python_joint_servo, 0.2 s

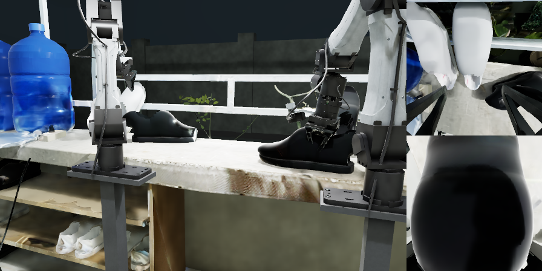R joints 19 91 56 -50 -8 -60, 254 -184 54, 2 16 -99, 98 -18 -1, 73. L joints 36 115 111 -54 11 26, 430 567 207, 54 15 -83, 13 -99 -9, 98. Camera -623 -182 241, 92 35 -18, 35 -94 0
right.servo_j([0.337, 1.589, 0.974, -0.879, -0.145, -1.047])
right.gripper.move(0.073)
left.servo_j([0.623, 2.000, 1.938, -0.946, 0.192, 0.458])
left.gripper.move(0.098)

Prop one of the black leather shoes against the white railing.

right.servo_j([0.334, 1.558, 1.059, -0.992, -0.155, -1.038])
right.gripper.move(0.033)
left.servo_j([0.622, 2.005, 1.938, -0.951, 0.189, 0.459])
